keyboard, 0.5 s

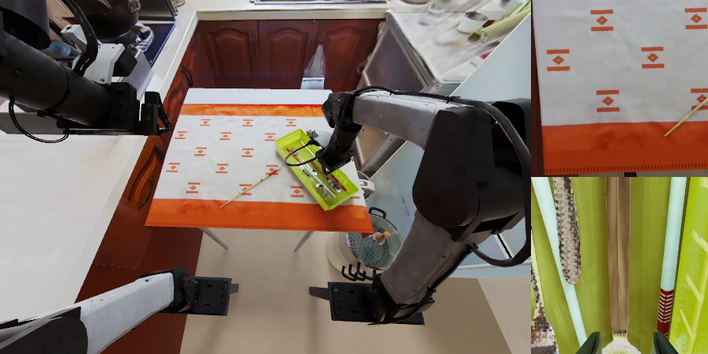R 193 513 315, 1 100 -4, 85 1 53, 23. L -237 248 252, 2 89 46, 100 -1 -4, 98. Camera 558, -2 87 49, 100 2 0

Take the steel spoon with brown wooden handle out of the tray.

R> a3 f11 w1 x1
